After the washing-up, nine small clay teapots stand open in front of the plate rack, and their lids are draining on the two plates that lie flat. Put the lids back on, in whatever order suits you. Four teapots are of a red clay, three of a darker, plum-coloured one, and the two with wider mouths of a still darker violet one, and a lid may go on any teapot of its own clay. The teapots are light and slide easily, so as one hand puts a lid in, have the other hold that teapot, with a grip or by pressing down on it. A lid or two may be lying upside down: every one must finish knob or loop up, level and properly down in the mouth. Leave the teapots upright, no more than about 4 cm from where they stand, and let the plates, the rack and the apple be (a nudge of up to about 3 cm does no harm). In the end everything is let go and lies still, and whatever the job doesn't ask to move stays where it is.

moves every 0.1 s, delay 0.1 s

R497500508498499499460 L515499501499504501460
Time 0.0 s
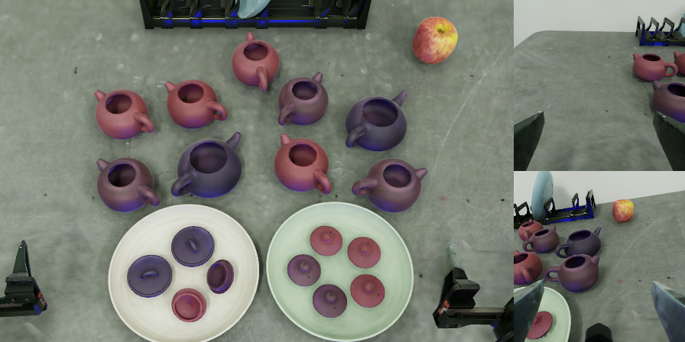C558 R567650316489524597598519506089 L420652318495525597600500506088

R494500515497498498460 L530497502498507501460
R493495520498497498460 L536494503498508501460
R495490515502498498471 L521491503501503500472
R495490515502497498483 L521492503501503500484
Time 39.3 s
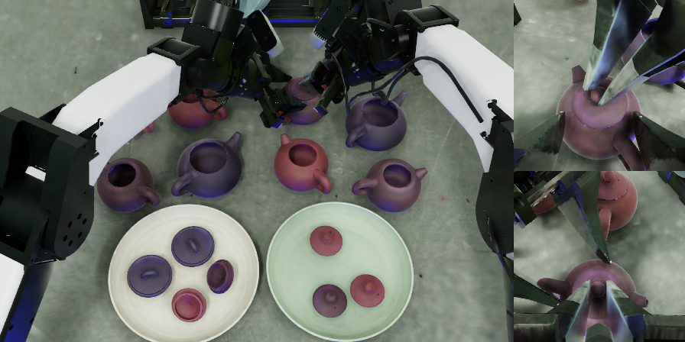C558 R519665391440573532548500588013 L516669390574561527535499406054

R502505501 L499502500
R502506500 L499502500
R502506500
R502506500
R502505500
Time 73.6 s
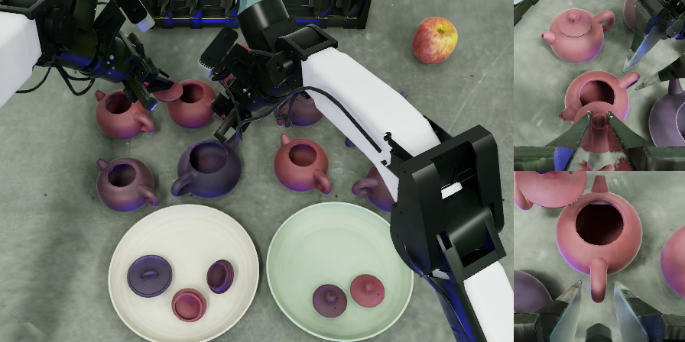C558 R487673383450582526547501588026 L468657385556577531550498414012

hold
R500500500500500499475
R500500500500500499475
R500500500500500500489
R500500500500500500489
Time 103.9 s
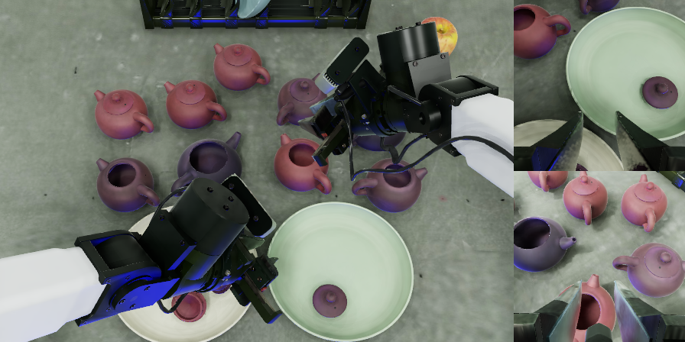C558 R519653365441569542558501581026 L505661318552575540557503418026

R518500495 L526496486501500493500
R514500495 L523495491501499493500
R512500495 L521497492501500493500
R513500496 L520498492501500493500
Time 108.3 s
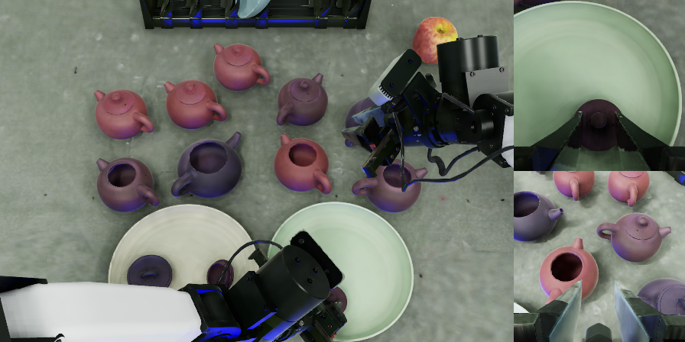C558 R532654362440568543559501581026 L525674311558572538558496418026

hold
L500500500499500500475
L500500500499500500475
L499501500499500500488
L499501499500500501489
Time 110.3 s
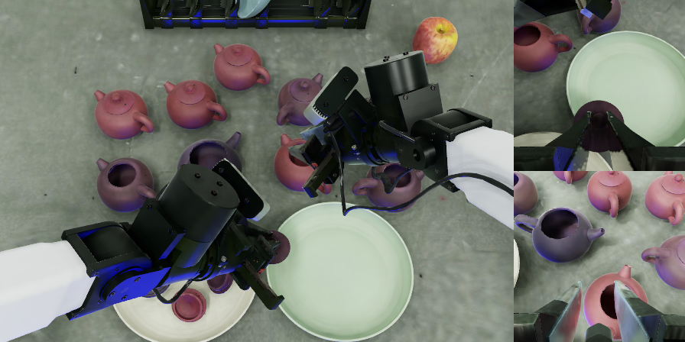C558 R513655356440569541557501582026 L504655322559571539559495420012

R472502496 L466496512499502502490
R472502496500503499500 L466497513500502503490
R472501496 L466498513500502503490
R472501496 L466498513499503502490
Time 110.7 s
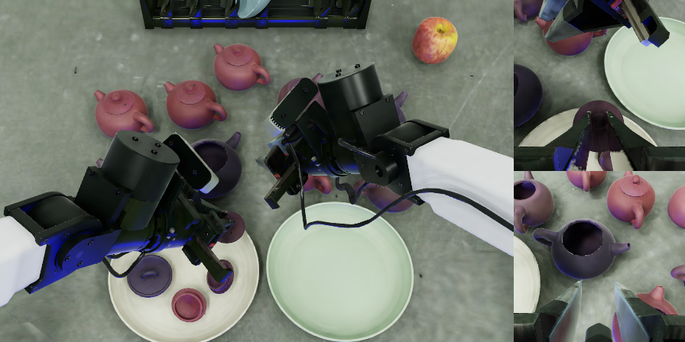C558 R502656352441570540557501582026 L490654328556573538560496420012

R472502496 L467497513499503502490
R472502496 L468496513500503501490
R472502496 L468497513500503501490
R472502496500502500500 L468498513500503502490
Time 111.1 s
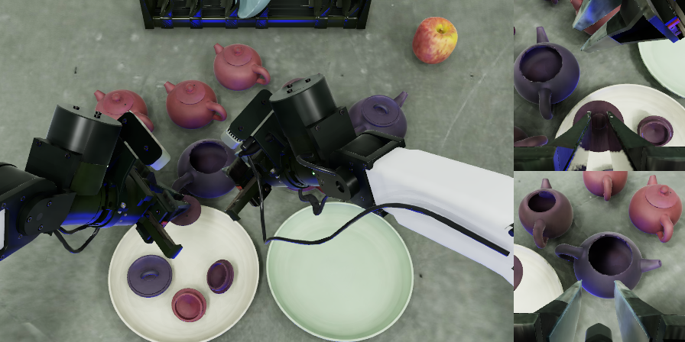C558 R491658349441570540557501582026 L476654334554576536560496420012

R472502496 L469499513500503502490
R472503495 L468501513499503502490
R473504494500502499500 L468502513499502502490
R474503496 L471502512
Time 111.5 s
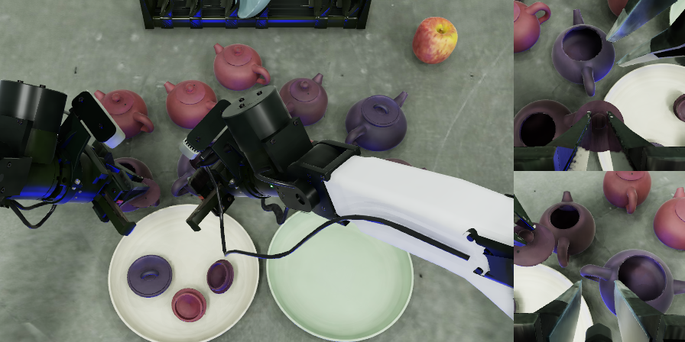C558 R480659346441571540557501582026 L462655341551578535560497420012

R483502498 L482501507
R487503499 L487501505500503500490
R488503500 L488501505
R487503498 L487501506
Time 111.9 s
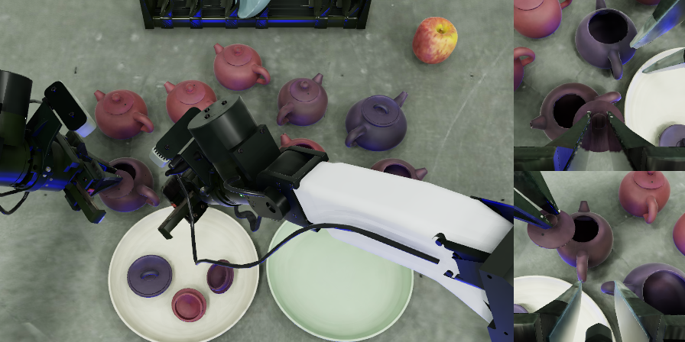C558 R472659344442571540557501582026 L454656345550579534559498419012

R489502499 L490501505499502500490
R491502500 L493500503
R493502501 L494500502
R494502501500502499500 L495499502
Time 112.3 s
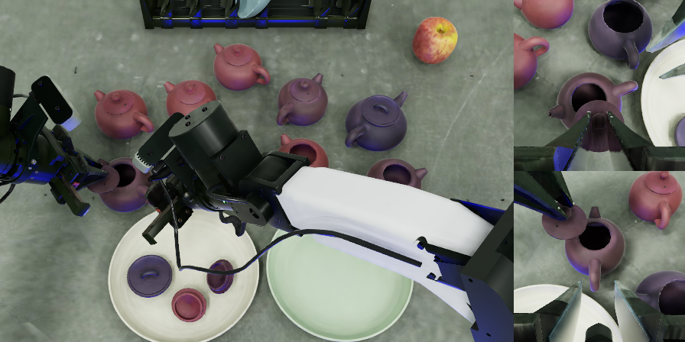C558 R468660343441571539557501582026 L449658347549581533559498419012

R495502501 L496499502
R495502500 L496499502
R495502500 L496499502500501499490
R496501501 L499498500
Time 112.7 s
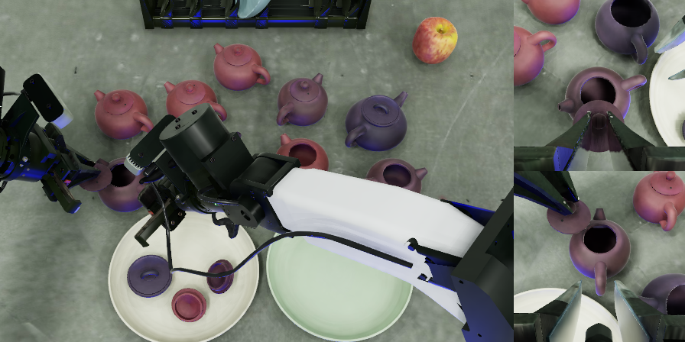C558 R466660342442571539557501582026 L447658348549581533559498419012

R498501503 L501498499
R499501503 L502498499
R500501503 L502498499
R500501503 L502498499
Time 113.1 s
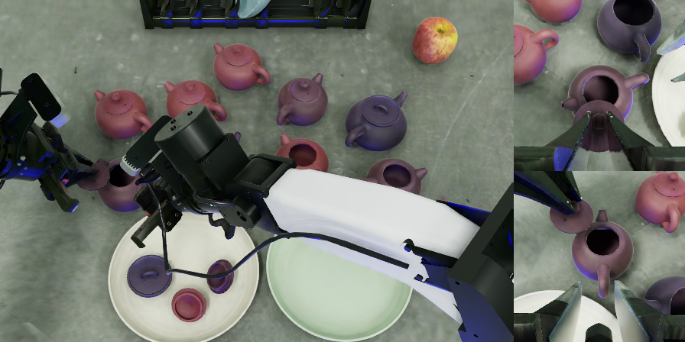C558 R466660342442571539557501582026 L446658348549581533559498419012

R500501503 L502498499
R500501502 L502498499
hold
hold
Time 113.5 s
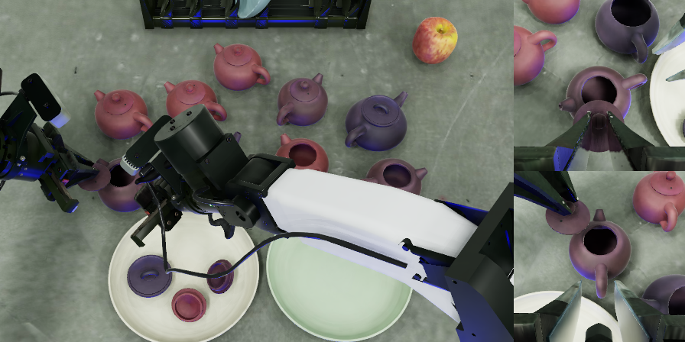C558 R466661342443572540558501582026 L446658348550580533558497419012

hold
hold
R497510503500499500500
R496518505500497500500
R497520506500497500500
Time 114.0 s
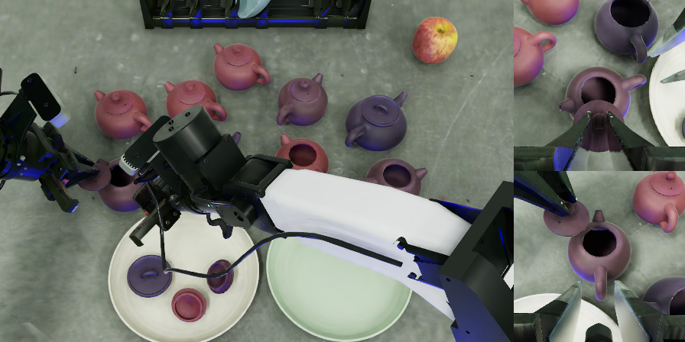C558 R465663343443572540558501582026 L447658348550580533558497419012

R498515507501497500500
R498511505501497500500
R498507503
R499505502
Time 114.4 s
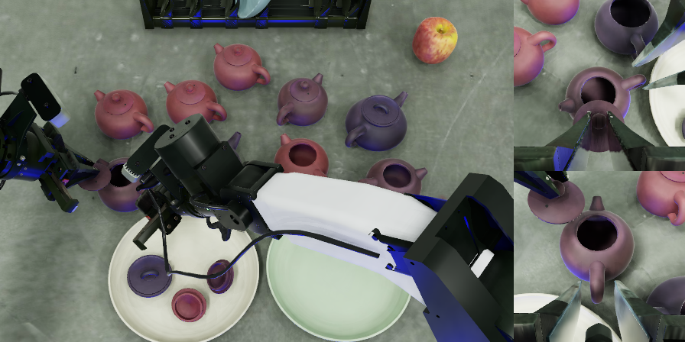C558 R464669345443572539556500583026 L447658348550580533558497419012

R499505502
R499508502
R500509501
R500509501
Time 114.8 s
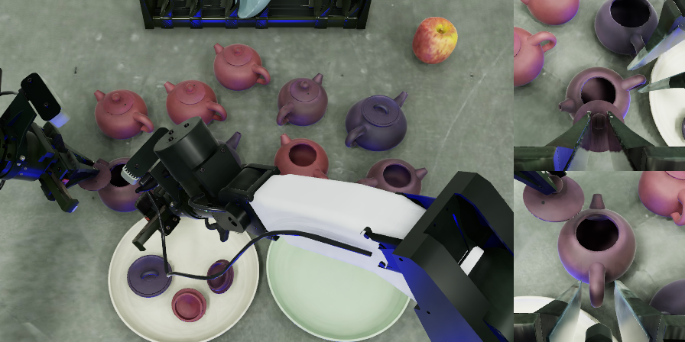C558 R463671346442572539556500583026 L447658348550580533558497419012

R500507501
R501505500
R501502500
hold
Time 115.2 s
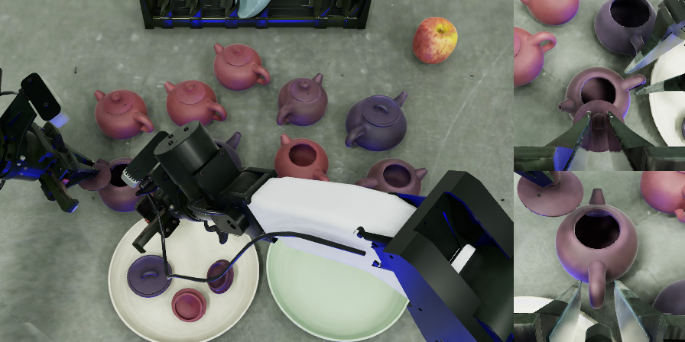C558 R463673346442572539556500583026 L447658348550580533558497419012

hold
hold
hold
hold
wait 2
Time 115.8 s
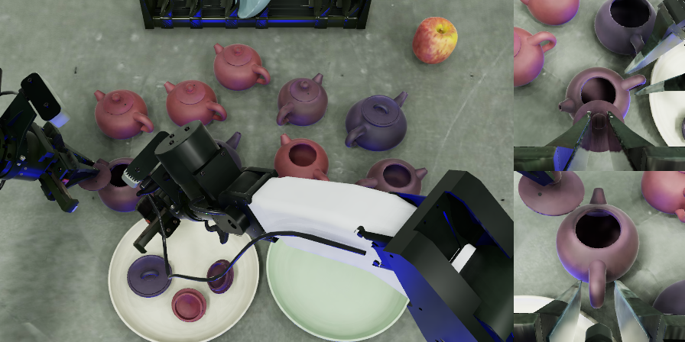C558 R463673346442572538555500584026 L447658348550580533558497419012

R501501500500500500475
R501500500500500500475
R500500500500500500488
R500500500500500500489
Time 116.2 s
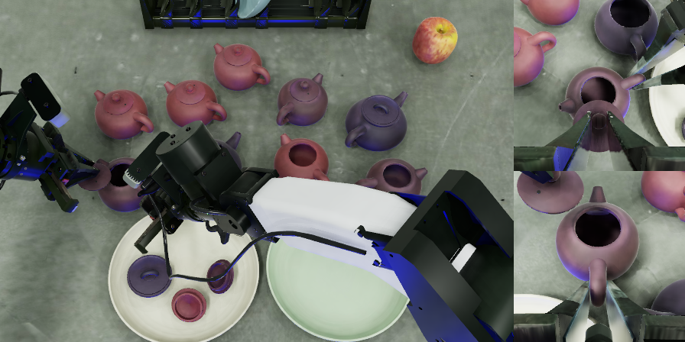C558 R463673346442572538555500584013 L447658348550580533558497419012

R500500500500500500489
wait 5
L507505505500500501490
L513509509
L513511512501500502490
L509510511
L506507509
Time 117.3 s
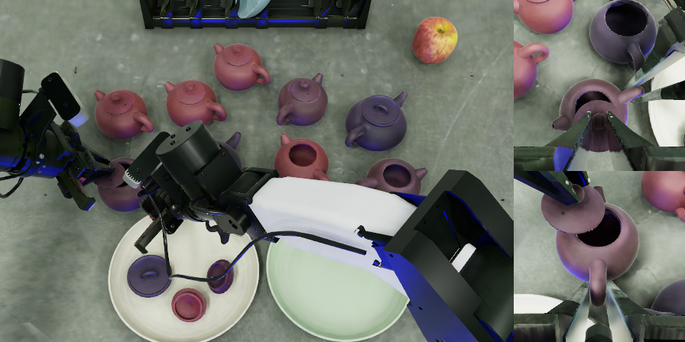C558 R463673346442572538555500584013 L452660350550580532556498417012

L502509506
L499511504
L499512503
L499511501
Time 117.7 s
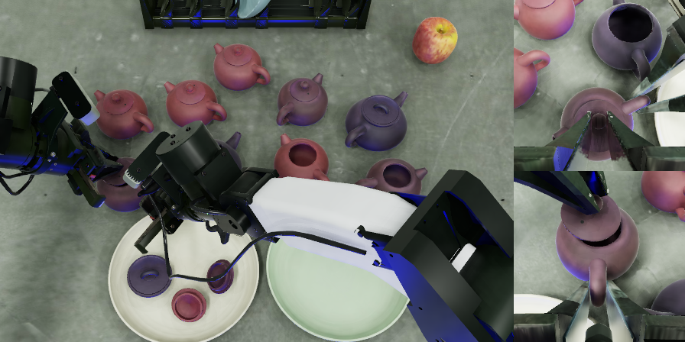C558 R463673346442572538555500584013 L453662352550580533556499417012

L498510501503498496490
L498511501507498491490
L498510499506499490490
L498509499502499495490
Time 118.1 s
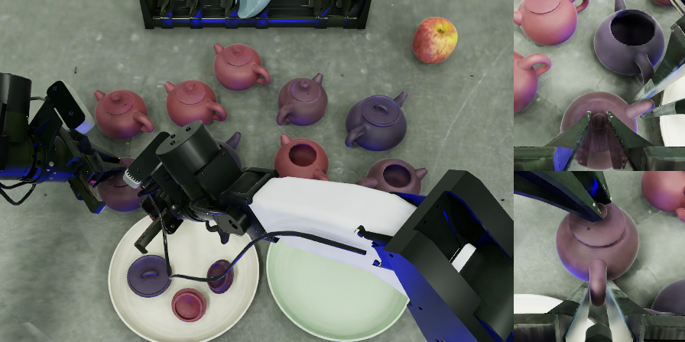C558 R463673346441572538555500584013 L454664353556573539557500418012

L498506499
L498505499
L498505499
L498506499
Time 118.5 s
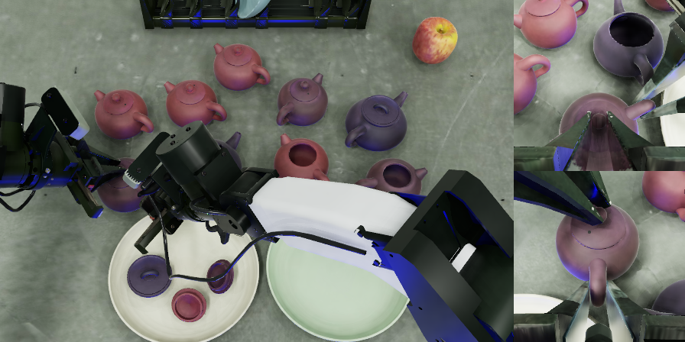C558 R463673346441572538555500584013 L454664353559571540556500417012

L498505499
L498505499
L498505499
L498505499
L498504499
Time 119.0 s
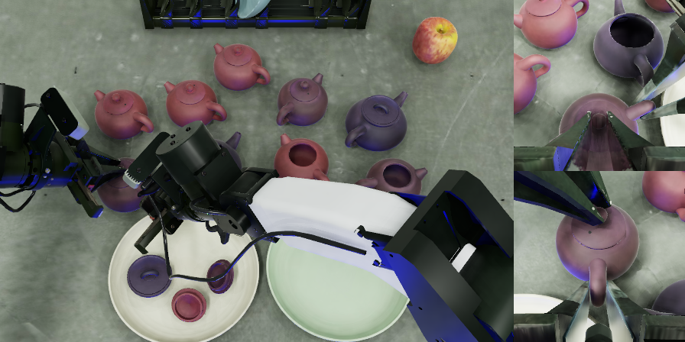C558 R463673346441572538555500584013 L454664353559570540557499418012

L498504498
L498504498
L498503499
L498503499
L499503499
L499502500
L498502500
L498502500
L499502500
L499502500
L498502500
L498502500
L499502500
L499502500
L499502500
R500500500500500500514 L498502500499499501515
R500500500500500500514 L498502500500499501515
R500500500500500500511 L499501500500500501512
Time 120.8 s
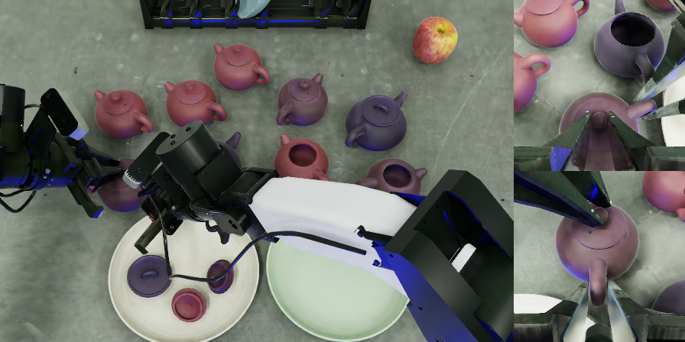C558 R463673346441572538555500584019 L453665353558571540557500418019

L503498498
L503499497
L503499497
L503499497
R502489499501500501500 L498488494503501499500
R504479498502500503500 L492477491507500499500
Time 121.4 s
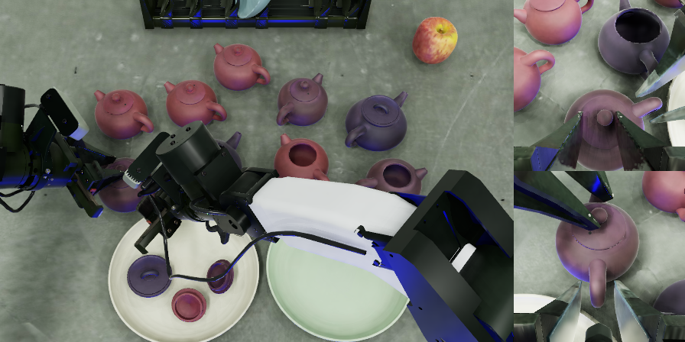C558 R463673345441572538555500584026 L452666352557572540558500418026

R505475500503500503500 L494471495510500499500
R505478503503500503500 L499470502512501498500
R512482506501499502500 L506477490508506498500
R518481509500498501500 L510480478505511498500
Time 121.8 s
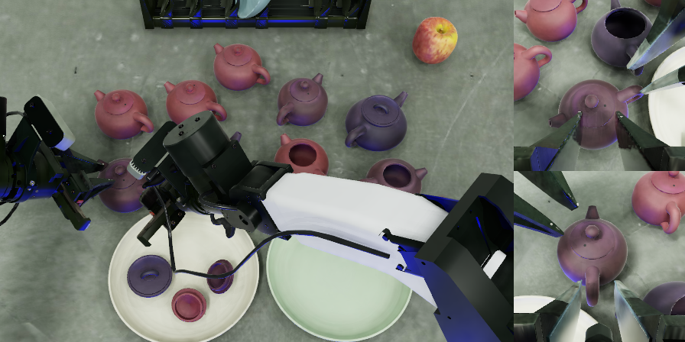C558 R466665346440569541555499583026 L450661347556571543558503419026

R517483508 L511483478503512498500
R518489507500496500500 L512488476503513498500
R521492508499495500500 L513492472503514498500
R520494508499496500500 L512492477503513498500
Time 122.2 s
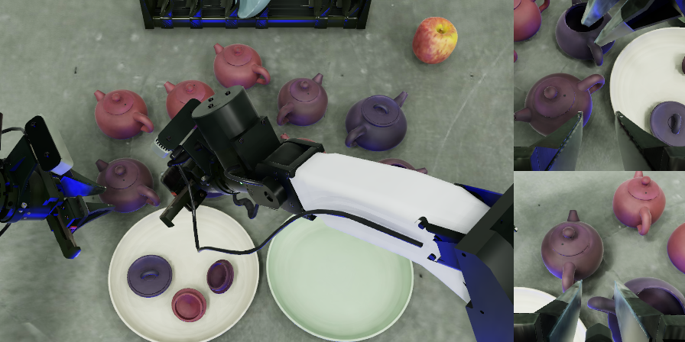C558 R473660350438568539554500584026 L453660335560573533547502412026

R521497509500496501500 L512497478503513497500
R519500506500495501500 L512501479503512497500
R518500507500496501500 L511501480503512497500
R510498504 L508495493505508497500
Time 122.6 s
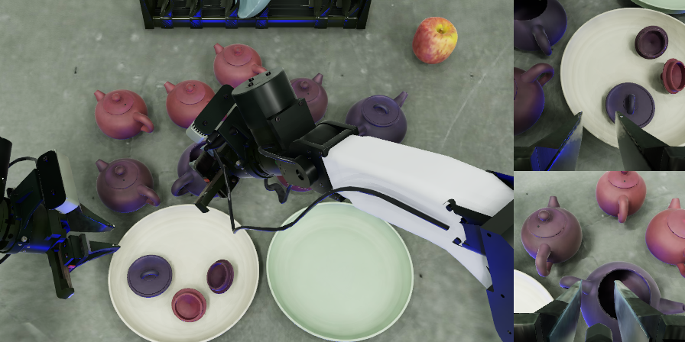C558 R482661354437568537551500586026 L456663324563575520533498406026

R506500501 L507496498505506497500
R506502501 L507499499505506496500
R507502503500498501500 L507500499505506496500
R506501503 L507499501505506496500
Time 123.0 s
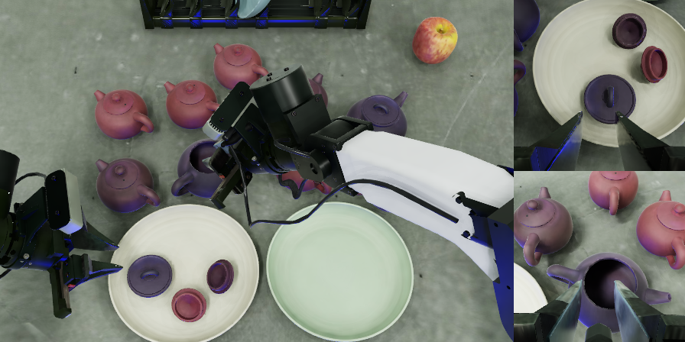C558 R485662356437569536550501587026 L457666319564575515526496404026

R504501501500497501500 L506497503505505496500
R503502501 L506496504505504496500
R503502501 L506496504505503496500
R503503500 L506496503505503496500
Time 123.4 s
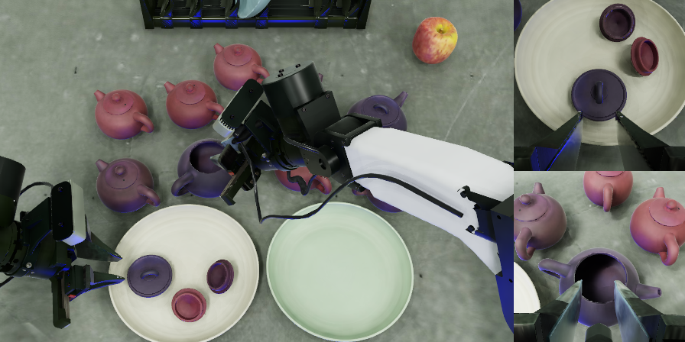C558 R488662357436568535549500587026 L457669317565576511521496402026

R503502500 L506496504505504496500
L506494506505503496500
L505492508505502496500
R498500499 L505491509505501496500
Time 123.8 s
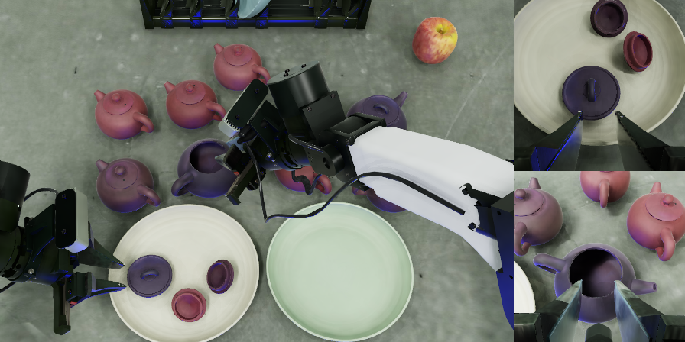C558 R489663358436568535549500587026 L458671315565576508518495402026

R498500499 L505491508505500496500
L505490509505500496500
L504490509505500496500
L503492508504500496500
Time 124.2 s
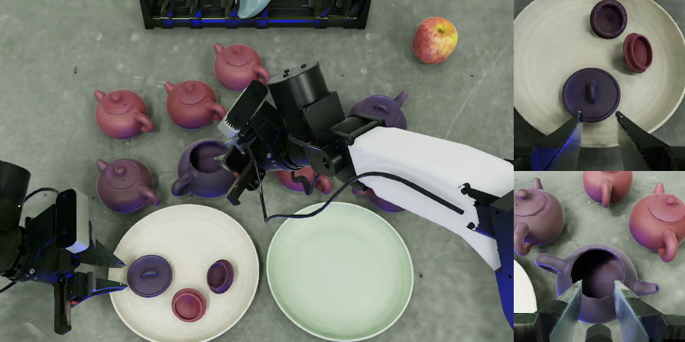C558 R488663358435568535548501588026 L458670316566575509518496402026

L502494506503500498500
L501497503
hold
hold
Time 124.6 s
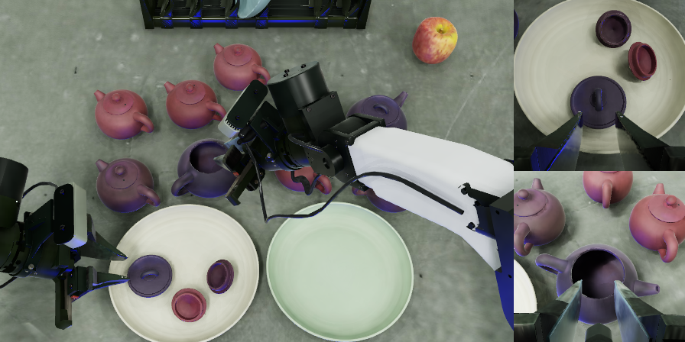C558 R488663357435568534548501588026 L459669317567573511518499402026

hold
R497508502500499500540 L505503501
R494515504500498500540 L509506502
R493518504500498500527 L509508501
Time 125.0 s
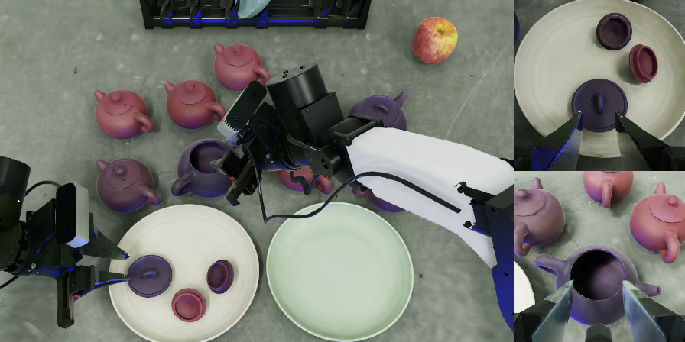C558 R488665358435568534547501588049 L460669318568573511517500401026

R495509503501499500508 L504508500
R497504502 L504508501499499503500
R498503501 L505510501499499503500
R499505499 L505510501499499503500
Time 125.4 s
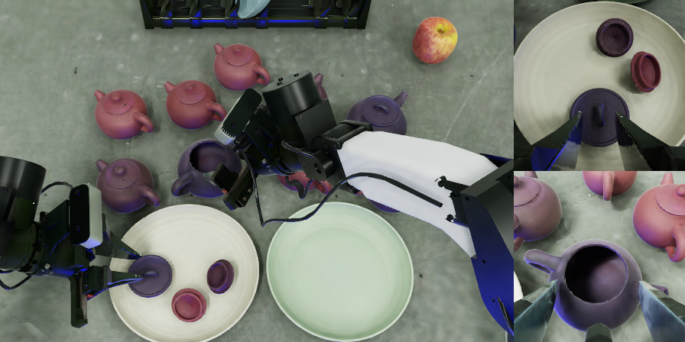C558 R487669359435568534546501589067 L463670318568573511517500401026

R499506498 L504510501499499503500
R501506498 L503510501
R502507498 L502511500
R504509497 L501511500
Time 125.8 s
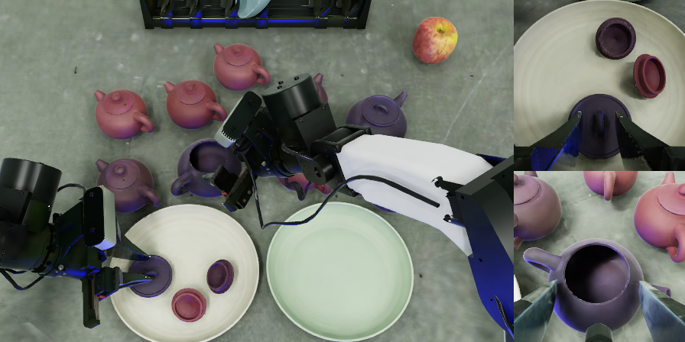C558 R486670359434567534546500589067 L465672319567574511517500401026

R504508498 L500508500
R504508498 L499506500
R504508498498501498500 L499505500
R504508498498501498500 L498505499
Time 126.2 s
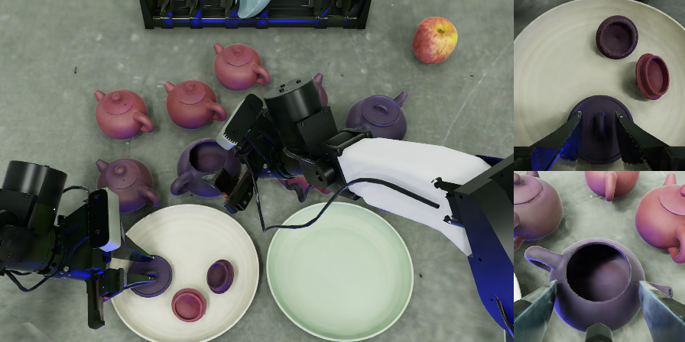C558 R486670359433566534545500589067 L466674319567573511517500401026

R504507498498501498500 L498504499
R504507498498501498500 L498504499
R504507498498501498500 L498503499
R503506498 L499502499
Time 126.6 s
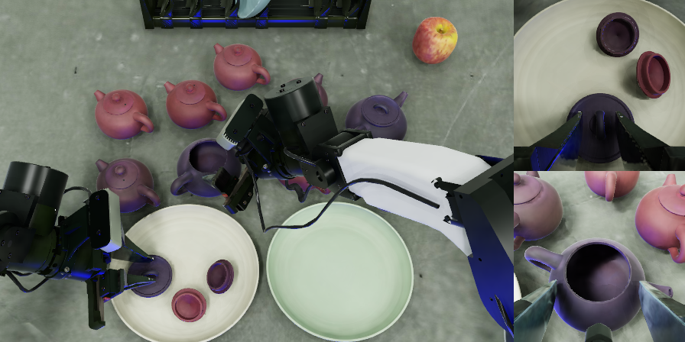C558 R486670359432565534545500589067 L466674319566574511517500401026

R502505498
R502505498
R502504498
R502504498
R502504498
R502504498
R502504499
R502504499
R501503499
R501503499
R502503499
R501503499
R501503499
R501503499
R502503499
R502503499
R501503499 L500500500500500500474
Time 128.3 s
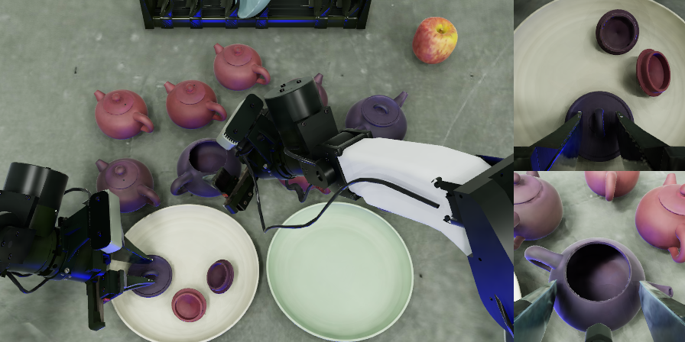C558 R486671359433566534545500589067 L466675319566575511517500402026

R501503499 L500500500500500500474
R501503499 L500500500500500500487
R501503499 L500500500500500500495
R501503499 L500500500500500500495
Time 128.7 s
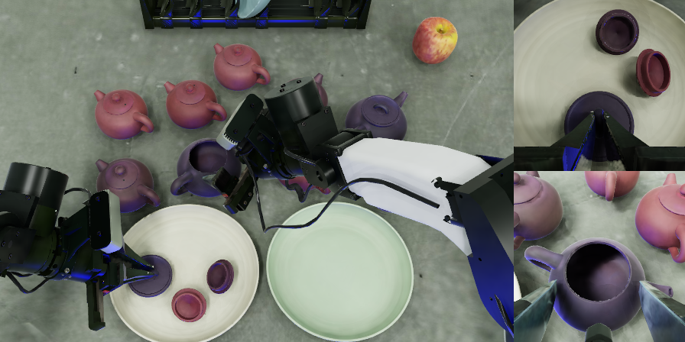C558 R486671359433566534545500589067 L466675319566575511517500402006

R502503499 L500500500500500500495
R502503499 L500492501503500499495
R501503499 L500484501507500498495
R501503499 L501471504508500498495
R502503499 L501464507507500498495
R501503499 L504461520503500500495
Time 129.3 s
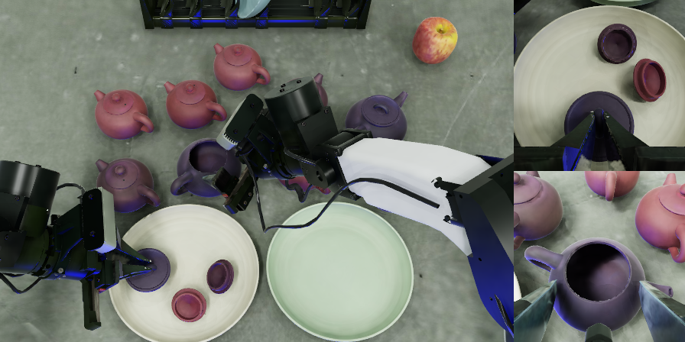C558 R486671359433566534545500589067 L466668319567573516518506402006

R501503499 L506462532498500502495
R501503499 L506475537496500503495
R501503499 L505489534495500504495
R501503499 L505495532496500504495
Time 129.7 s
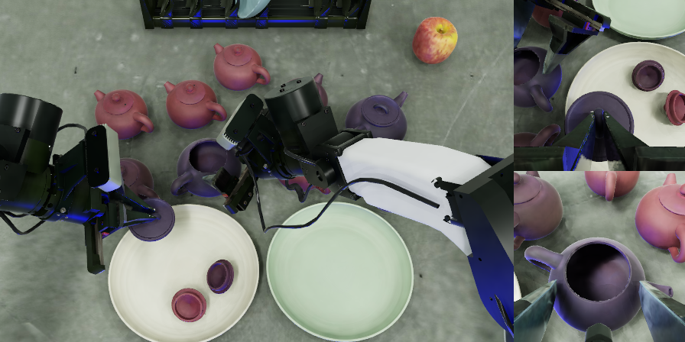C558 R486671359433566534545500589067 L468656332565575516518506402006

R501503499 L506497534497500503495
R502503499 L506499535497500502495
R501503499 L506501532497500502495
R501503499 L504500521
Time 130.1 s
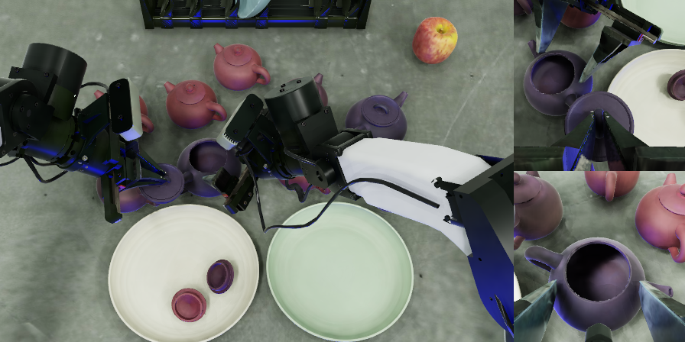C558 R486671359433566534545500589067 L470656345561578512518501402006

R501503499 L503502517499500502495
R501503499 L503503516
R501503499 L503504516499501501495
R502503499 L503503513
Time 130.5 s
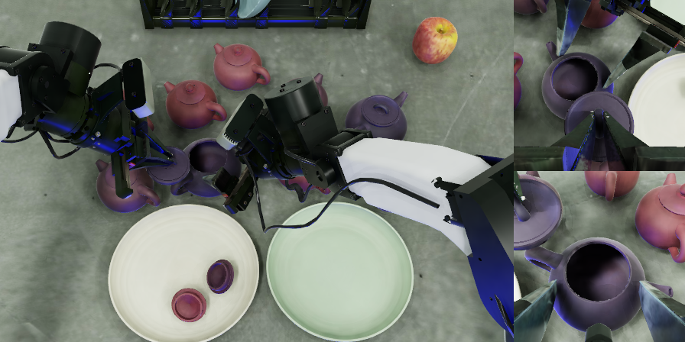C558 R486671359433566534545500589067 L472658352560580511518500402006

R501503499 L502502511499500501495
R501503499 L502502509
R501503499 L502502509
R501503499 L502502508
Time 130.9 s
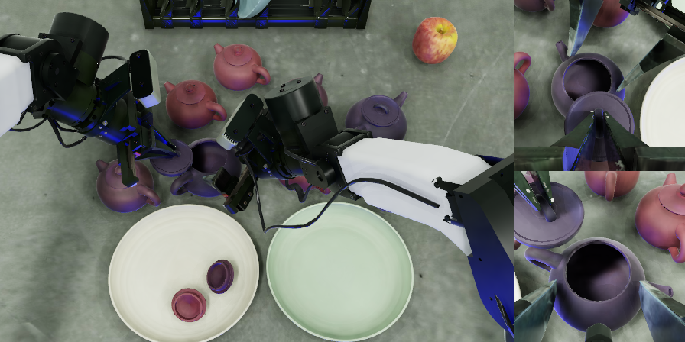C558 R486671359433566534545500589067 L472659356559580510518499402006

R501503499 L502501508500501500495
R501503499 L502501508
R502503499 L501500505
R501503499 L500499502
